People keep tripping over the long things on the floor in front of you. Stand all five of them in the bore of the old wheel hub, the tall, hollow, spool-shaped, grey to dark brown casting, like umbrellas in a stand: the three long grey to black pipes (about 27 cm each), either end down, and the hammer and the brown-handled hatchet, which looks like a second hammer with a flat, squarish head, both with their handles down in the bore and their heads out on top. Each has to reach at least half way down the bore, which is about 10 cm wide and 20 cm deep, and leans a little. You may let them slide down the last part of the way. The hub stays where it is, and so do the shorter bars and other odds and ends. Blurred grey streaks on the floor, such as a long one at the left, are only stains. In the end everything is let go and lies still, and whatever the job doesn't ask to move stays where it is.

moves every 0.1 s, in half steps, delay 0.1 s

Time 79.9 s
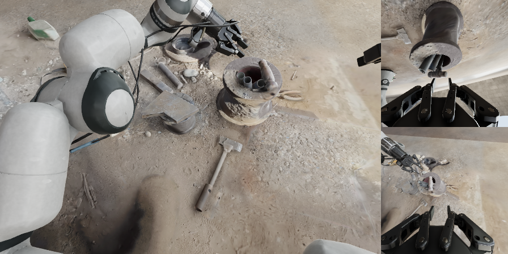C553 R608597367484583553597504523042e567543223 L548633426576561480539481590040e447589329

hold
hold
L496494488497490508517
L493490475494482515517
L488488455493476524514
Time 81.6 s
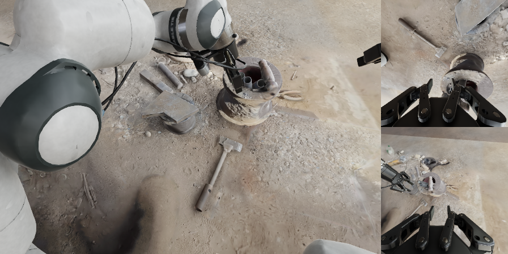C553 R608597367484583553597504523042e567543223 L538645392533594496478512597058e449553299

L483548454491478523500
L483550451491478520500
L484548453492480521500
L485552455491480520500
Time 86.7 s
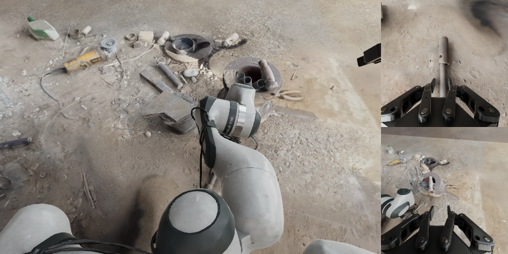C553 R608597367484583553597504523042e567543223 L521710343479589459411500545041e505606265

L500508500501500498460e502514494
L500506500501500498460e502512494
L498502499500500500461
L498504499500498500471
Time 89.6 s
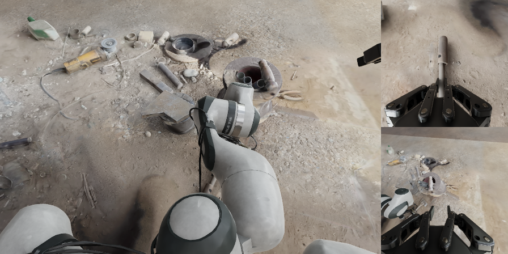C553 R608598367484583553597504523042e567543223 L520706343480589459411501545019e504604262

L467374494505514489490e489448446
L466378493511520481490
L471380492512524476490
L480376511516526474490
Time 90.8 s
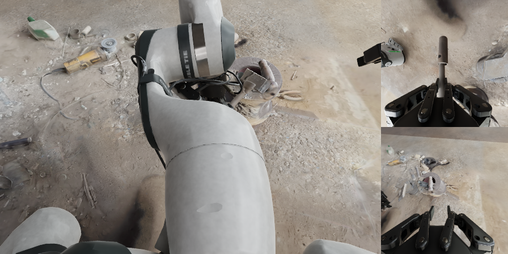C553 R608598367484583553597504523042e567543223 L520639357518598489448519583019e489570247

L531398561518520471490
L535404566516520470490
L534406567519520469490
L537412565517520468490
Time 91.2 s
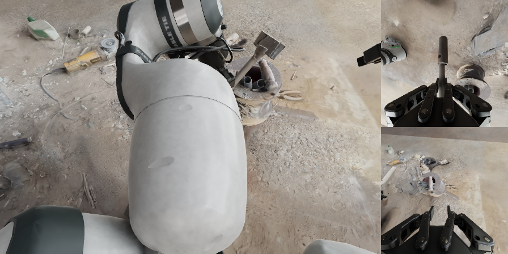C553 R608598367484583553597504523042e567543223 L526621369537593496466517592019e484562253

L538420568519518469490
L538428568517518468490
L537432570518518467490
L535442566517518468490
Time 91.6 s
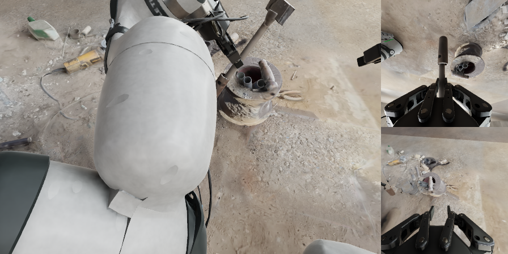C553 R608597367484583553597504523042e567543223 L534607382556583501482511598019e479557263

L534448563518518471490
L535456561519518469490
L533458565518516467490
L530466565518516467490
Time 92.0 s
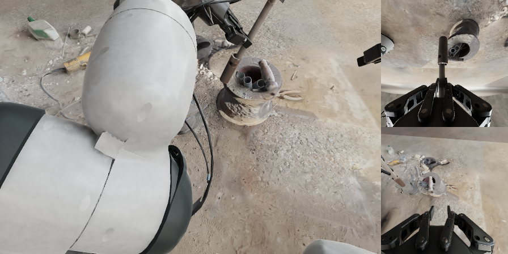C553 R608597367484583553597504523042e567543223 L541601393570571502495502600019e475556272

L529472559517518468490e480508567
L520478538510512478490e484506547
L514480532508508481490
L513480526511510481490
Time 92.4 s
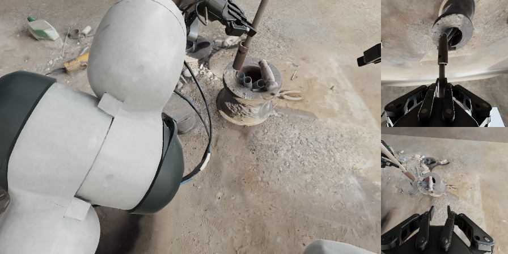C553 R608597367484583553597504523042e567543223 L546599404583555501506491599019e473559285

L517484531512510479490
L508490530508508486490
L506480516504504491490
L506476509504504491490
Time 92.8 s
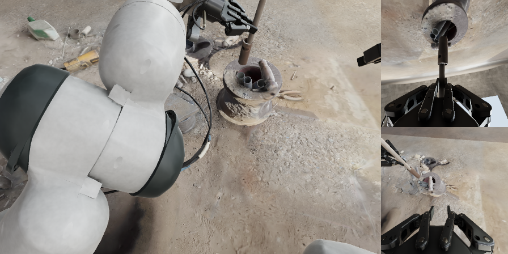C553 R608597367484583553597504523042e567543223 L548600409588547499510484598019e473562291

L502484514505504489490
L503486517505504489490
L505486518505504489490
L507482515505504489490
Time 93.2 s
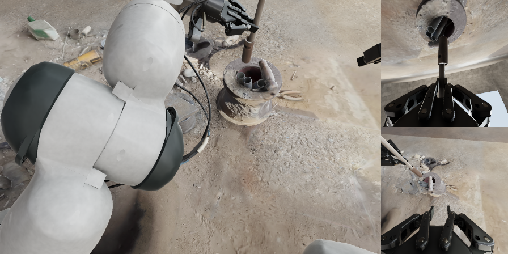C553 R608597367484583553597504523042e567543223 L549601411591542498512481597019e472564294

L505482511504504491490
L500484507
L498478503
L500476500
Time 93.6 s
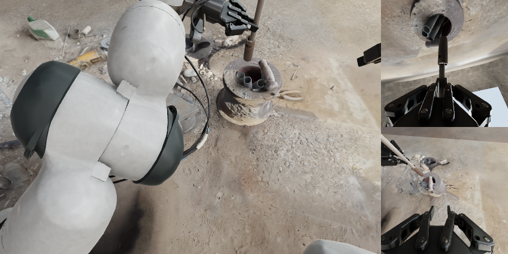C553 R608597367484583553597504523042e567543223 L550601413592539497513479597019e472566297

L498478499
L497478500
L497484500
L500494500
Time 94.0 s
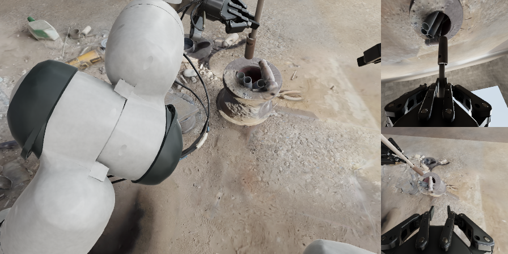C553 R608597367484583553597504523042e567543223 L550599413592538497512478597019e472565297

hold
hold
hold
hold
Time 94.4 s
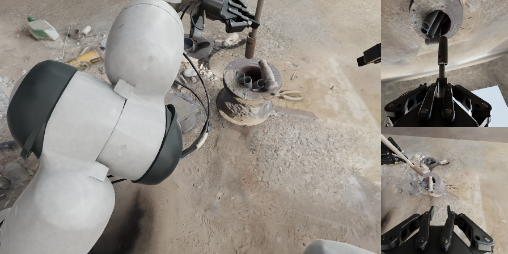C553 R608597367484583553597504523042e567543223 L550599413592538497513478597019e472566297

hold
L500518510498500499490
L502536518496500499490
L504560522
L509568519497502500490
L510566514
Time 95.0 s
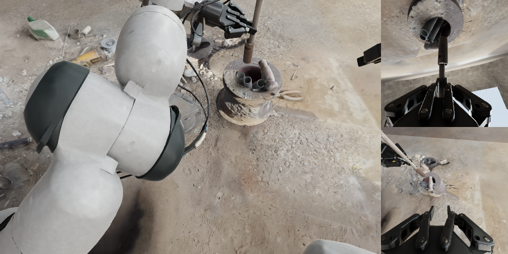C553 R608597367484583553597504523042e567543223 L551607416592538496512480597019e473570301

L508566513
L506568516
L506568516
L509568516e496526527
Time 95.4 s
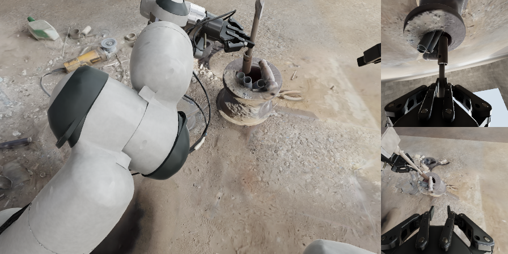C553 R608597367484583553597504523042e567543223 L552621419592538495513481597019e475576305

L506568516e494526525
L506568516
L505570513
L508566513
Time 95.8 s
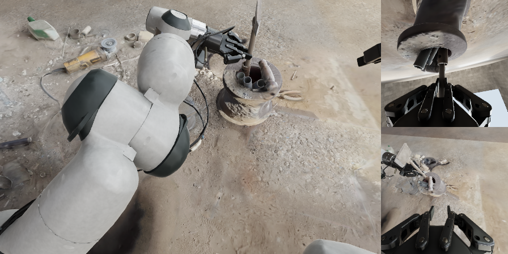C553 R608597367484583553597504523042e567543223 L553636422592538495513481597019e475582309

L506552512
L503536509
L503530507
L502528504
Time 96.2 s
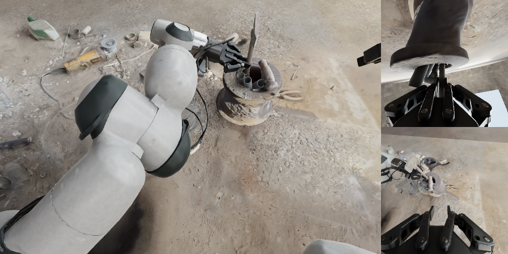C553 R608597367484583553597504523042e567543223 L554646424592538496513481597019e476588313

L502524504
L502520501
L502518501
L503512500
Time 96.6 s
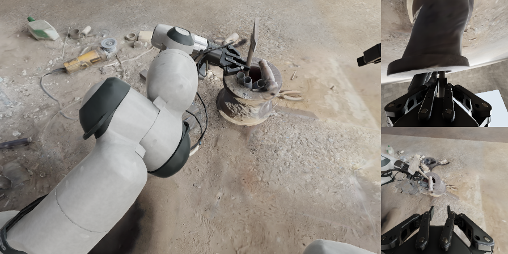C553 R608597367484583553597504523042e567543223 L554650425592538496513481597019e476591314

L503512500
L503512500
L502518501
L502514501
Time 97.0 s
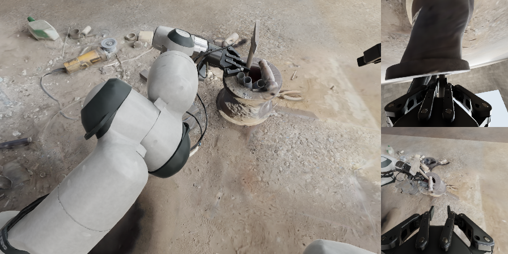C553 R608597367484583553597504523042e567543223 L555652426592538496513481597019e476592315

L501508498
hold
hold
hold
L501500498500500497514
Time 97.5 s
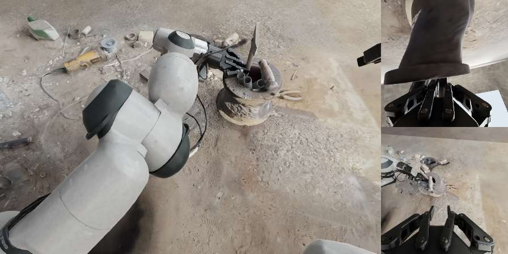C553 R608597367484583553597504523042e567543223 L555654426592538496513481597019e475594315

L501500498500500497512
L501500498498500499512
L493520500501500506505
L496516499
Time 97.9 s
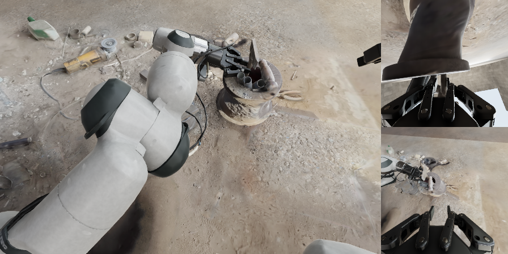C553 R608597367484583553597504523042e567543223 L555651426593536495512481597031e475593315

L498510499
hold
hold
hold
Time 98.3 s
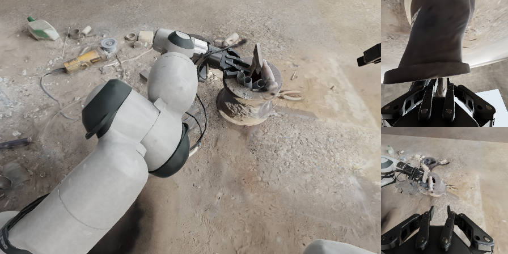C553 R608597367484583553597504523042e567543223 L555653426593537495513480597030e475593315

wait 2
L480492501
L460484501
L441472500
L436468497
L425454496
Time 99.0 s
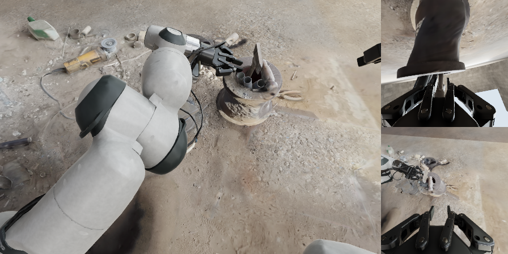C553 R608597367484583553597504523042e567543223 L547650427593537496512480597030e473589315

L411442494
L401432495
L404434494e457446499
L449466493e471468499
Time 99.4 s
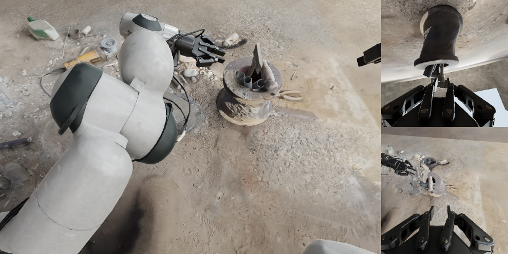C553 R608597367484583553597504523042e567543223 L528638427593537496512480597030e469581314

L489490495
L512508496
L509506501
L496496502
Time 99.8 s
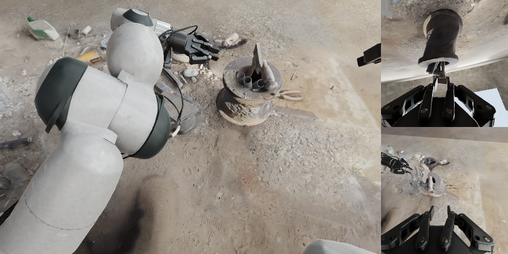C553 R608597367484583553597504523042e567543223 L525636426593538496513480597030e466577314

L497496500
hold
hold
hold
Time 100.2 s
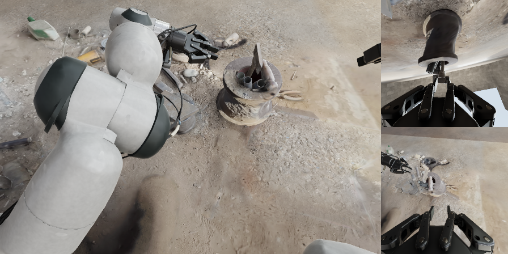C553 R608597367484583553597504523042e567543223 L524635426593537496512480597030e466577314

hold
hold
hold
hold
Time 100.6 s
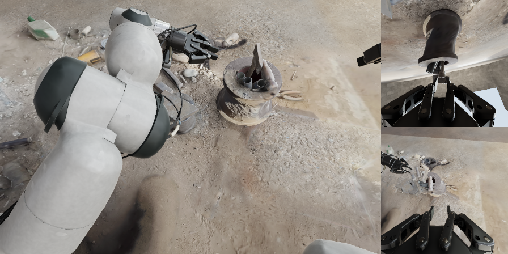C553 R608597367484583553597504523042e567543223 L524635426593537496513480597030e466577314

hold
hold
hold
hold
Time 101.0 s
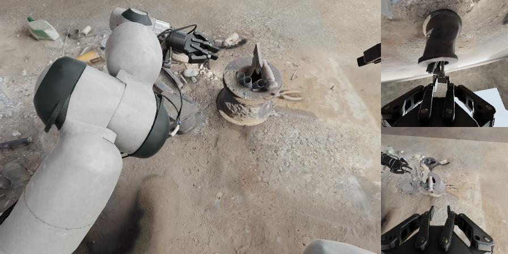C553 R608597367484583553597504523042e567543223 L524635426593537496513480597030e466577314

hold
hold
hold
hold
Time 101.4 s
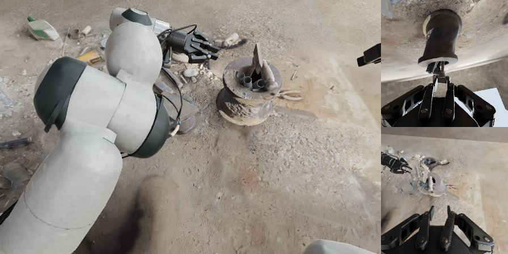C553 R608597367484583553597504523042e567543223 L524635426593537496513480597030e466577314

done
